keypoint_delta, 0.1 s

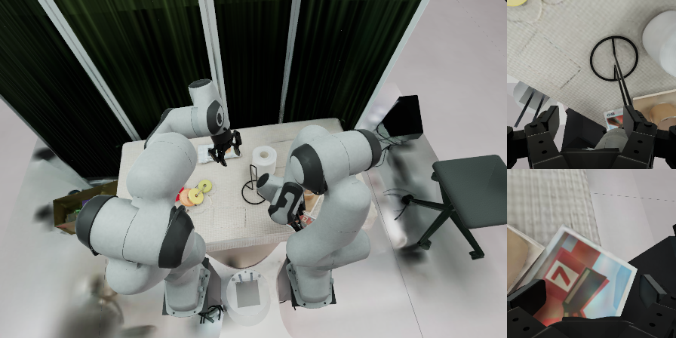R 219 1168 404, 57 78 -24, -4 -27 -96, 85. L -92 881 566, 22 95 -20, 71 -1 70, 59. Camera 1188, 0 86 51, 100 0 0

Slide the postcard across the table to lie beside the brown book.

R507499501498501503500502502 L500500500503500503497500497
